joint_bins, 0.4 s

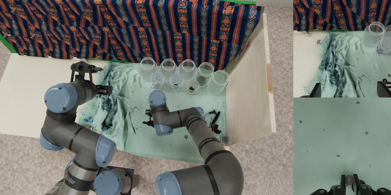R joints 108 -79 127 -138 -90 198, 378 43 31, 0 0 -100, 1 100 0, 16. L joints 72 -127 112 -102 -80 -17, 373 287 423, 48 2 -88, 2 -100 -2, 87. Camera 69 0 1186, 34 10 -93, 12 -99 -6

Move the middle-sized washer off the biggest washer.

128 133 130 121 128 128 1 128 128 128 128 128 128 253
